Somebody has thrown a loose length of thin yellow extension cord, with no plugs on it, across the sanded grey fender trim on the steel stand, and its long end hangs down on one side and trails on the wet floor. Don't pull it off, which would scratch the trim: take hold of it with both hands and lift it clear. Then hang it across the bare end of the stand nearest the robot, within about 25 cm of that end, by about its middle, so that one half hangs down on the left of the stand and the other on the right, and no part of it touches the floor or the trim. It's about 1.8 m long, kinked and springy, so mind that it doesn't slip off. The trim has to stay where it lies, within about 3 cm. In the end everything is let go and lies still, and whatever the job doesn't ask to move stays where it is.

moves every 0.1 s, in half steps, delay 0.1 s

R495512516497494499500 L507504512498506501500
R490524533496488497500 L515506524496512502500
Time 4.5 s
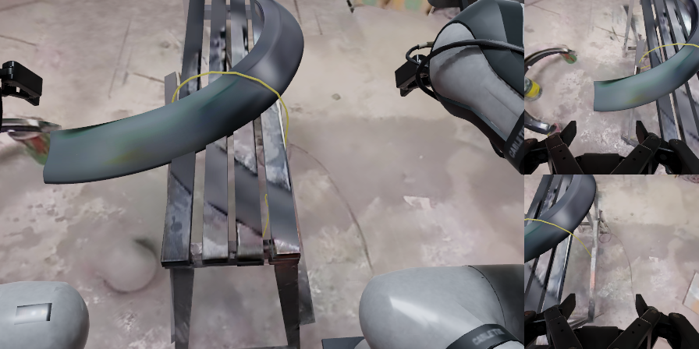C551 R571603379498587550600499507089e569557227 L404604368496588548600501507089e434556220

R483540557494480497500 L525510541496520505500
R477550576491474496500 L531510558496524505500
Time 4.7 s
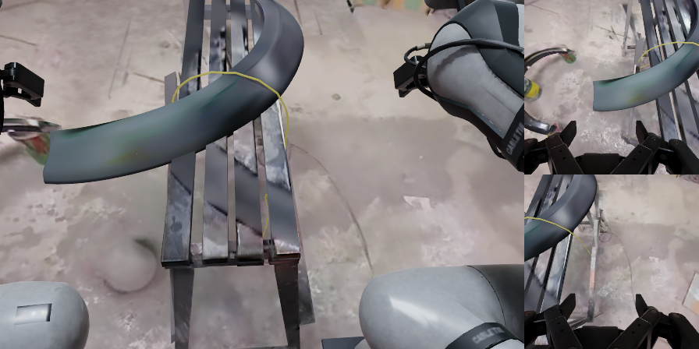C551 R571605381497587549600498509089e569555229 L404605369496588548600502504089e434555220

R480550577491474496500 L530508561496524505500
R481548583491472496500 L532506567495526503495
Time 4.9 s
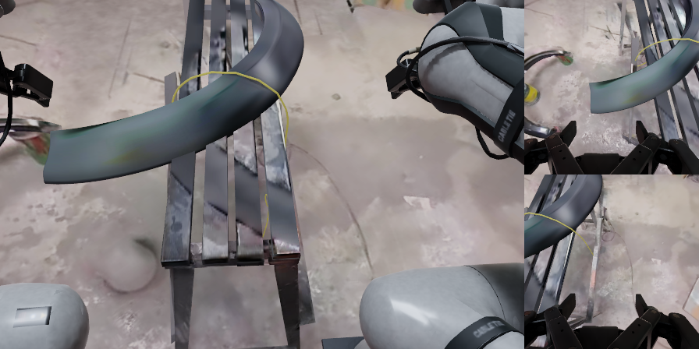C551 R569607384496587548599498513089e571552232 L406606370497588547600503500089e432553221

R482546589490470494500 L531506570493528504495
R482546594490468494500 L533504573493530504500
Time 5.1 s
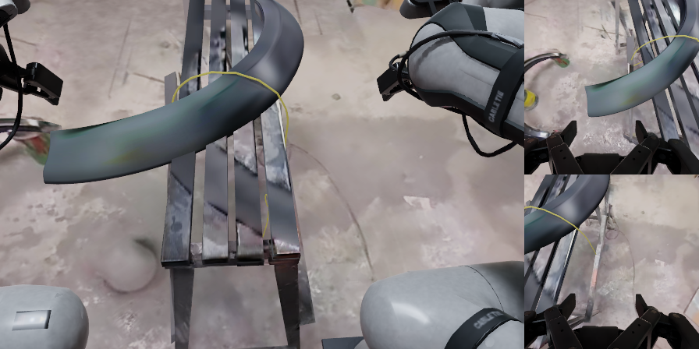C551 R567613389493589545598497521089e573545240 L409607375499589546600505493085e429548226

R487534577491476496500 L524502562495524503500
R486536580491476496500 L525502564496524502500
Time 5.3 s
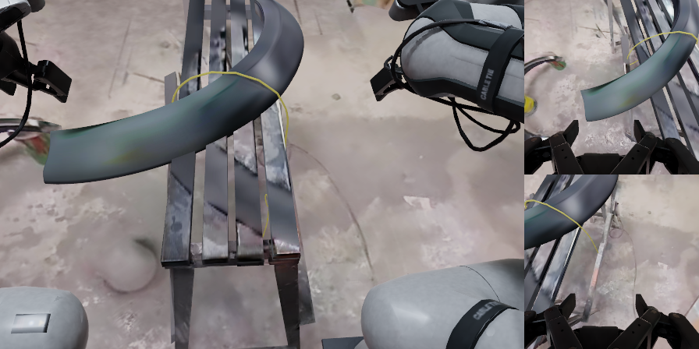C551 R566617394491590543596496528089e575540248 L411608379501590544599506487084e427545230

R484538584493474495500 L527504567496526502500
R480542593493470495500 L532504572495528503500
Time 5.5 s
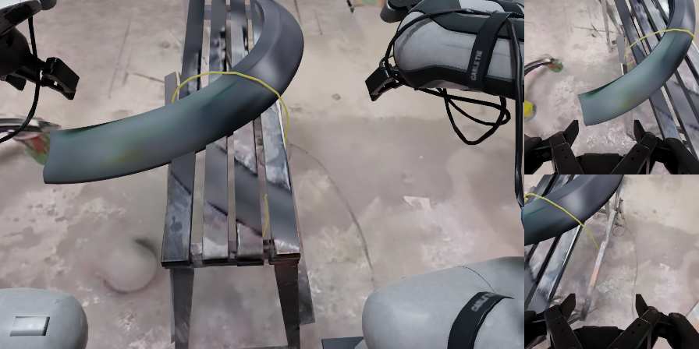C551 R565620399490591540594496533089e576536256 L413609382502590543598507481084e425542235

R483534577494476497500 L526502561496522502500
R482538580492476498495 L527502563496524502495
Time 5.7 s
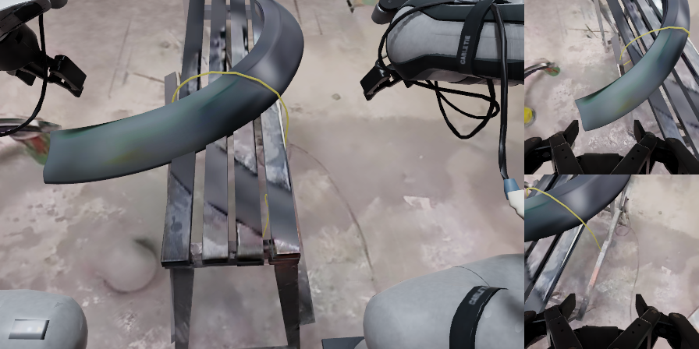C551 R563623403489592538592495540089e577534263 L415610386503591542597508475084e423539239

R482540585494474497495 L529504566496526502495
R480546593494470497500 L533506571495528503500
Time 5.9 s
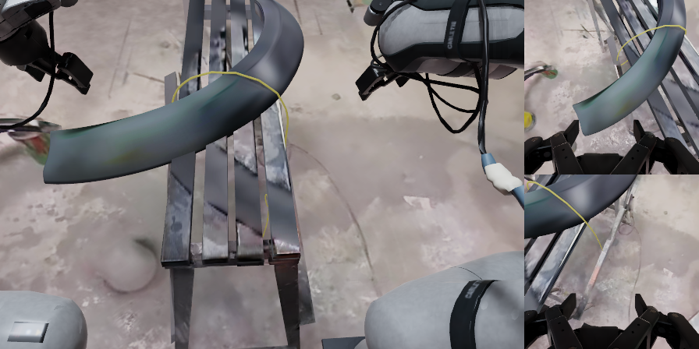C551 R562626407488593536590495543088e577532269 L417611388504591540596509472083e422537242

R485536578495478498500 L526504561496522500500
R485540581495476498500 L528504564496524500500
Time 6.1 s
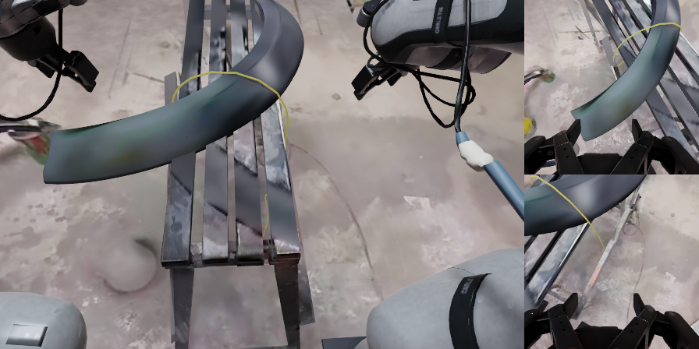C551 R560630412486594532586496551084e576530279 L419612392505592539593510464078e421534248

R482544585496474497500 L530506568496526500500
R481548592496472497500 L534506572496530500500
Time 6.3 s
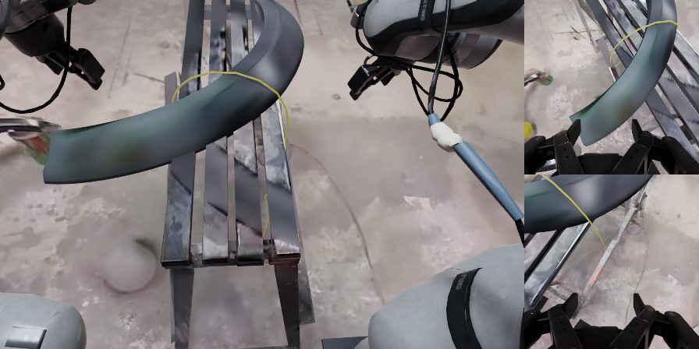C551 R559633417484594530583497556084e574529286 L421613395506593537591510459078e420533253

R485540578496478497500 L530504564497524499500
R486544580497478495500 L531506565496524500495
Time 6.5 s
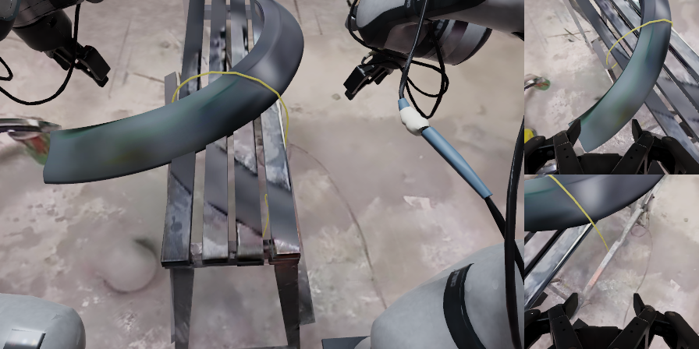C551 R557637421482595527579498561084e572529294 L423614399508593535588510453078e419531258

R486550583498476496500 L533508569496526502495
R481556587496472497500 L537508573495528503500
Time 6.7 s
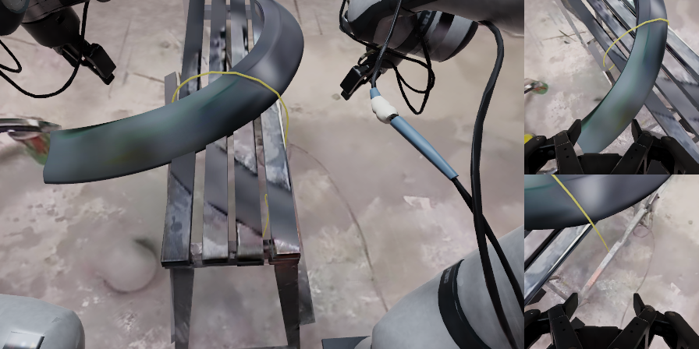C551 R556640425481595525576497565084e568529301 L425615402509594533585510448075e419530263

R487544573497478499500 L530506561496524500500
R486550571497478499500 L531508563496524500500
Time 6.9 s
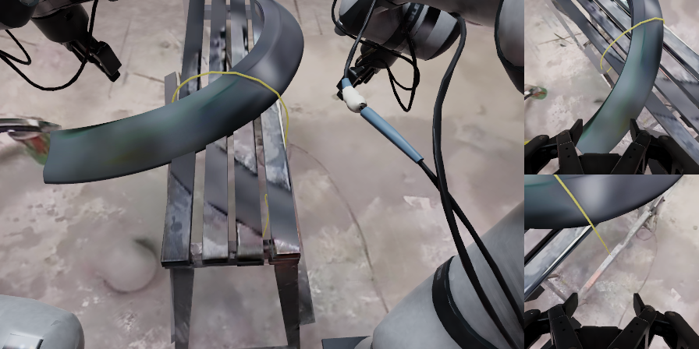C551 R555644430480595524572498570084e564530308 L427616406510594532582511443073e419529268

R482556569496476502500 L532510564494526501500
R478562573497474504500 L534512568492530502500
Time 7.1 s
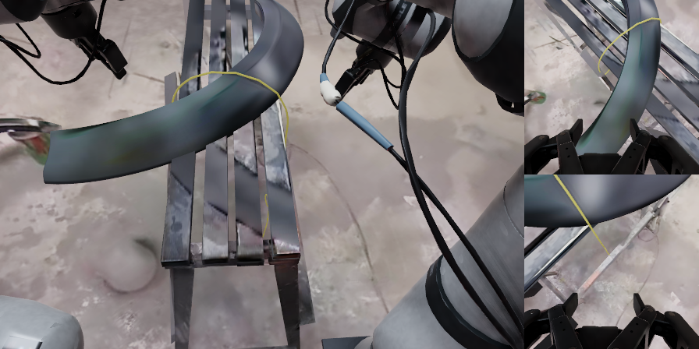C551 R554647433480595523569498572084e561531313 L429617409510595531579511440073e419528272

R483550561497480504500 L530508556494524501500
R482558560500480504494 L530512556492526502493
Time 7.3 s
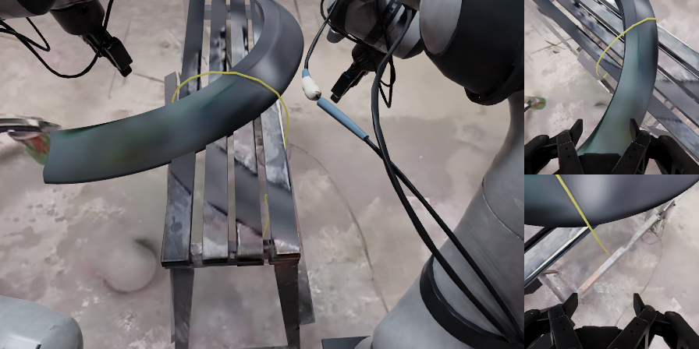C551 R553653438477595521564499577084e556534320 L431618414511595529574512434073e420528278

R479564559502480508494 L533512557492528502493
R478572560502478512500 L535514561489530501495
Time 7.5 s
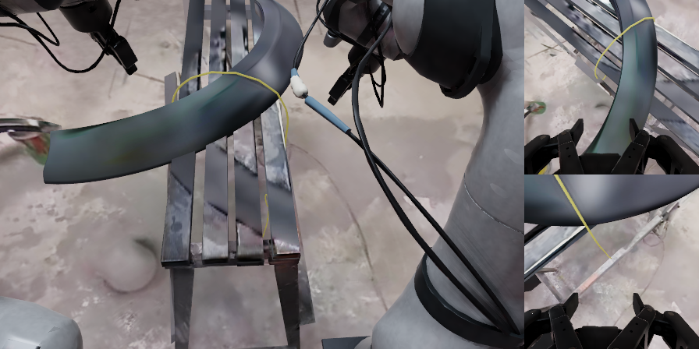C551 R552658441476595520561499579080e554537326 L433620418511595528570512430069e421528283

R484556550501482511500 L529508550491524500500
R484562547503482514500 L529512555491524500500
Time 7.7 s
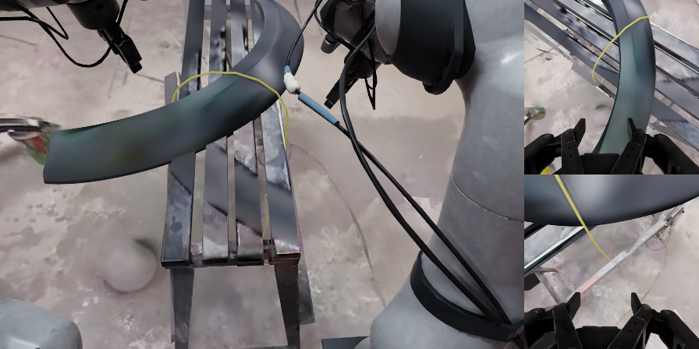C551 R550663444473594519557500582078e552540331 L435621421512596525565512425066e422528288

R479568545507482517500 L532514555490528503500
R475576546509482520500 L534516559490530503500
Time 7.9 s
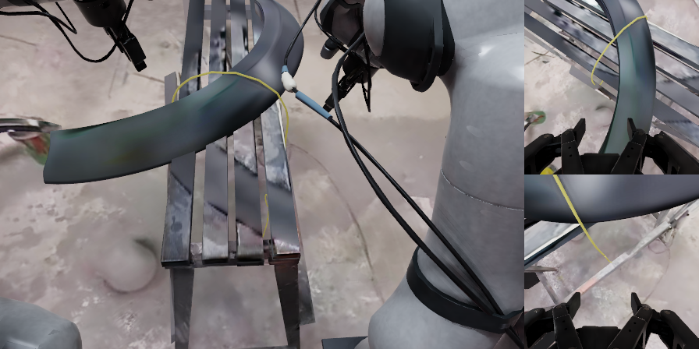C551 R550668446470594518554501584078e551543335 L437622424512596523561511421066e423529292

R480560538507486517500 L528512548491524500500
R481566535508486519500 L529514550491524500492
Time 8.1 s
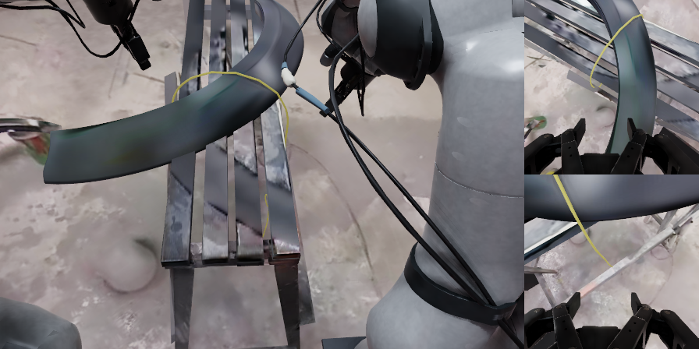C551 R548674448466592518551502586078e552547340 L439624428512597521555511417066e424530297

R478568535511486524500 L532514551491526500492
R476578536512486527500 L534516554490530503494
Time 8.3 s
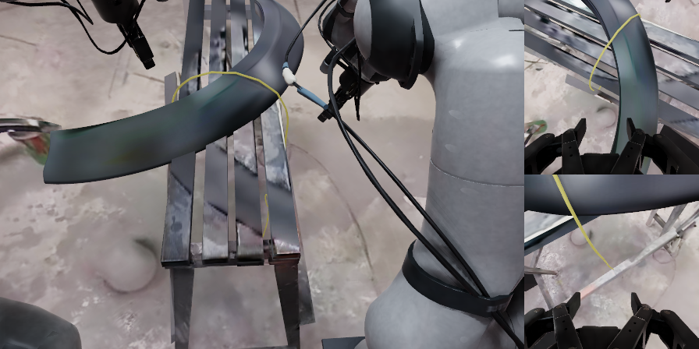C551 R547679449462591518548502588078e552550344 L440626430513597519551510414061e425531302

R483562532510488522500 L531510545492524502500
R485566531511488524494 L533514548492524502500
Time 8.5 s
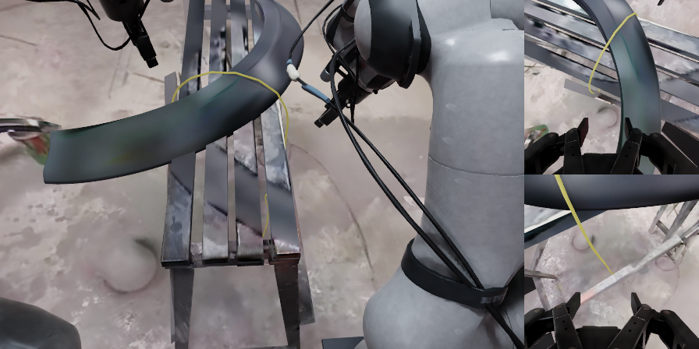C551 R546685450456588519545503589078e554553347 L442627434513598517545509411058e426532306

R480568531513488525494 L533514548492526502500
R476576531515488528495 L535516552490530503500
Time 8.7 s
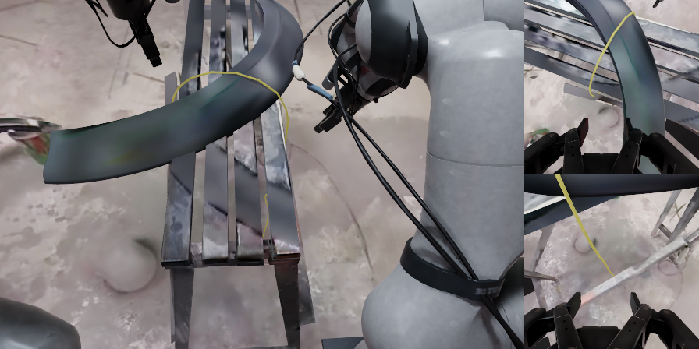C551 R546691451452585519543504590074e556557351 L443629436512598515540509409058e427534310

R481562528512492523500 L530512543491524500500
R483566527513492525500 L532514546491524500492
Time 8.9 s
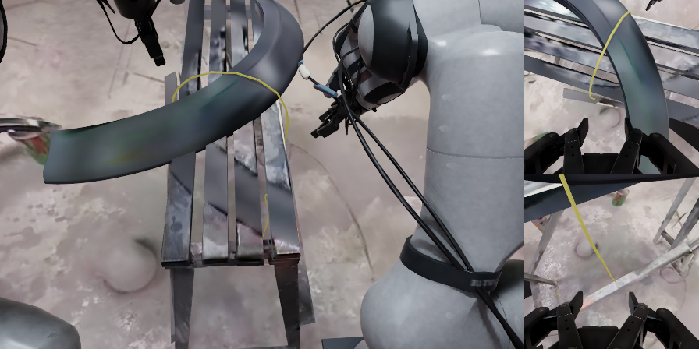C551 R544695451448583520541504591071e557560354 L445630438512598513536508407058e428535313

R481570528515490528500 L533516548491526500492
R478578530517490532500 L535518552491528500494
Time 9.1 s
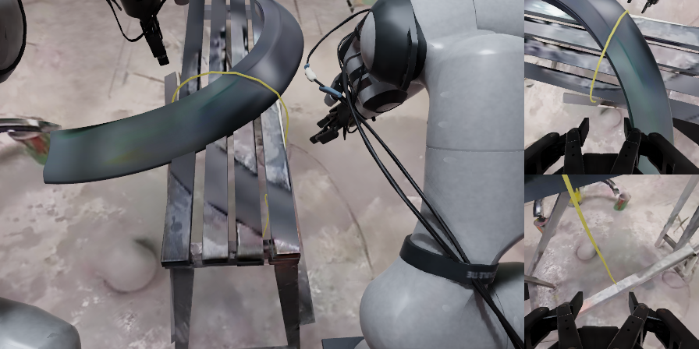C551 R543702451442579521538504592071e560566358 L447632442511599511529507405053e429538318

R484562529513492525500 L528512544493522499500
R487568530513494525500 L527514547492522502500
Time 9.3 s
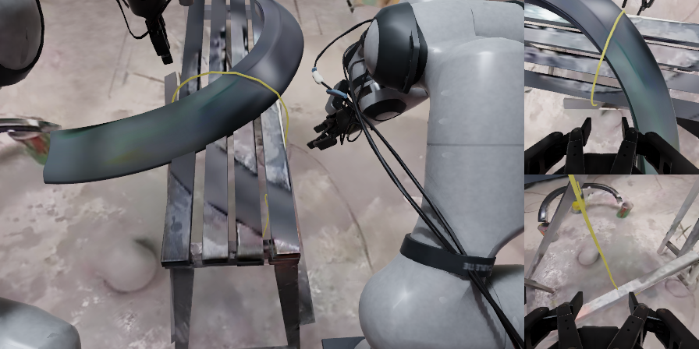C551 R542708451436574521536504593071e563571361 L449633445511599509523506403050e430540322

R483566532516492525500 L526514545492524502500
R479564532517492527500 L526512545492526502500
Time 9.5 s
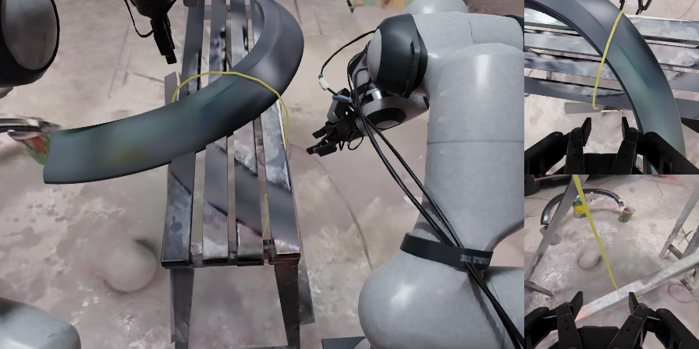C551 R542714452432571521534504594071e566576363 L450635447511599507519505402050e431543325

R482562530516494525500 L523512542492524502500
R488542529512496518500 L514508534494516501500
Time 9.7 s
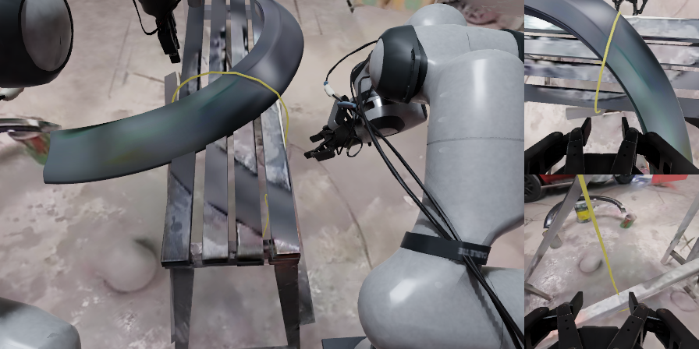C551 R541717452429567521532504595071e568580365 L452636449510599505515504401050e432544328

R491532530511498517495 L509506529494514501494
R490522528510498515495 L507502526496514502494
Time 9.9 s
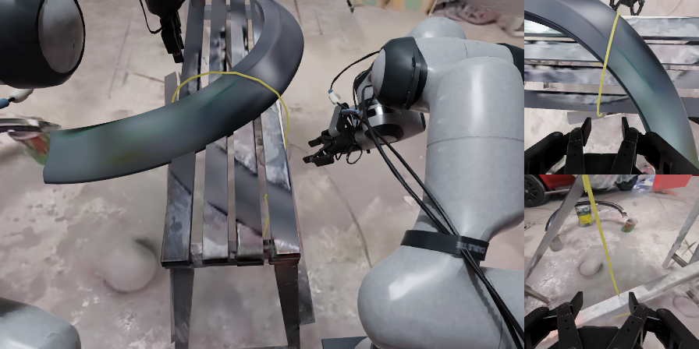C551 R540723452425563522530503595071e571587367 L454638452510599504510503401049e433548332

R487518527510498515500 L507500521496514502495
R490518524509498513500 L506498520496512502500
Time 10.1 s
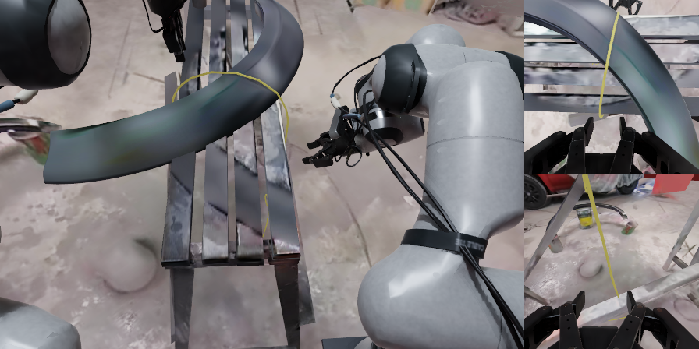C551 R540726453424561522530503595066e572590368 L455638454510599503508502400044e433549334

R492516523509498513500 L504498516495510503500
R494514522508498511500 L502498517495510503500
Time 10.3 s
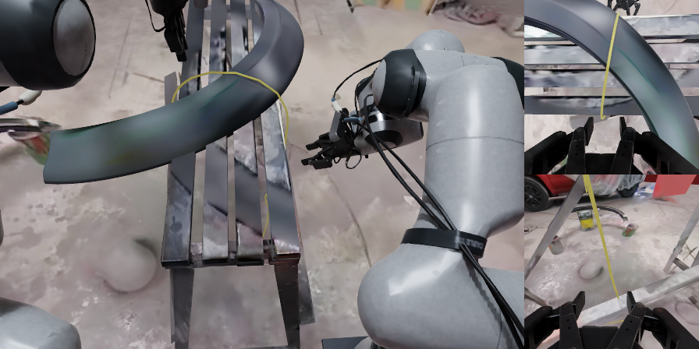C551 R539727453422559522529503596066e573593368 L455639455510599503506502400044e434550335

R494514522510500510500 L501500515496510502500
R494512522510500510500 L501500515496510502500
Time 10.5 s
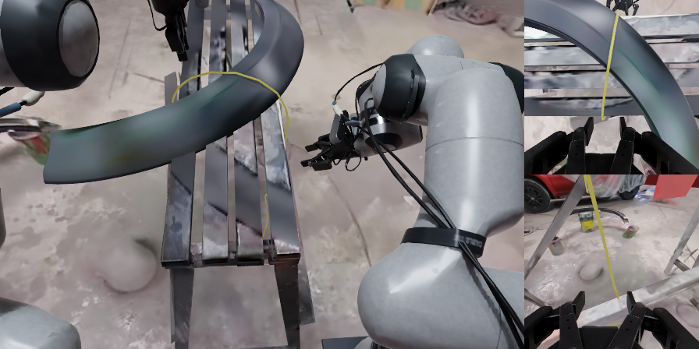C551 R539729453421558522528503596066e573595369 L456639455510600502505501400043e434551336

R493510520508500511500 L500500513496510502500
R494502519507500510500 L500496509496508502500
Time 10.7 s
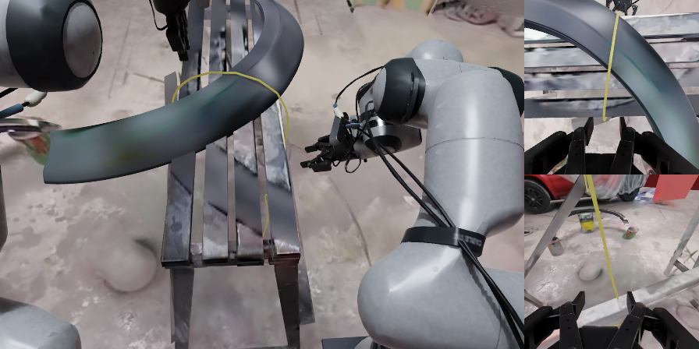C551 R539730453421557522528502596066e574597369 L456640456510600502503501400043e434552337

R497498520507500508500 L499494507496506502500
R496494518507500505500 L497494504496506502500
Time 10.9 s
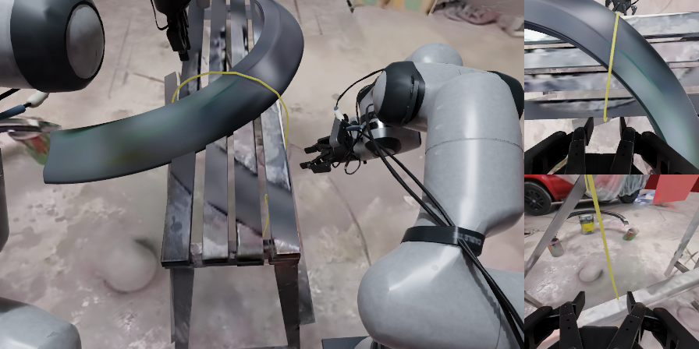C551 R538732453420555522528502596066e575599369 L456640457510600501502501400043e434553338

R496490518507500505500 L495492503496504502500
R495490516506500506500 L495494503
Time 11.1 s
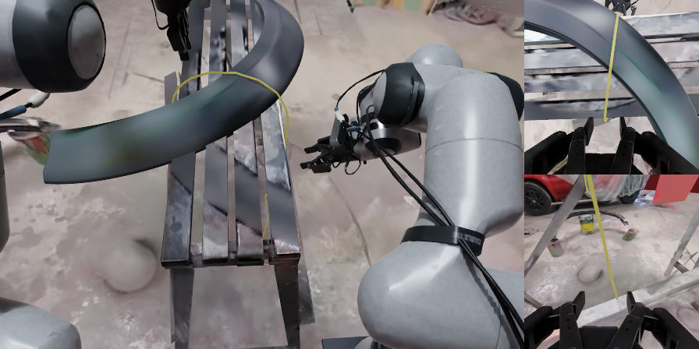C551 R539732454420555522528502596066e575599369 L457640457510600501502501400043e434554338

R497490515505500504500 L496494502
R498494513 L497494504
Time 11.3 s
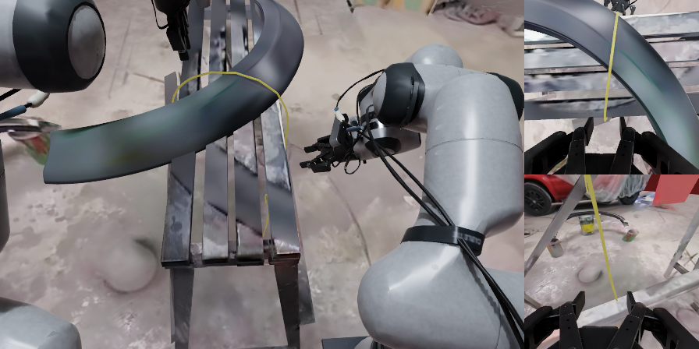C551 R538731454419555522528501596066e575599369 L456640457509600500501500400043e434554338

R499498507 L499496503
R497500504
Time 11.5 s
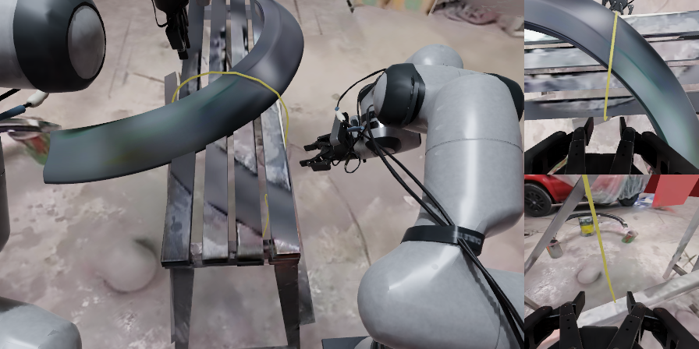C551 R538731455419554523528501596066e575600369 L456639457509600500501500400043e434554339

hold
hold
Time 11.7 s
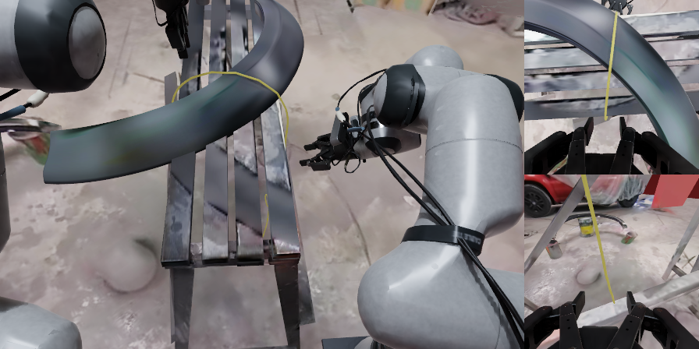C551 R538731456419553523528500596066e575600369 L456639457509600499500499400043e434555339

hold
hold
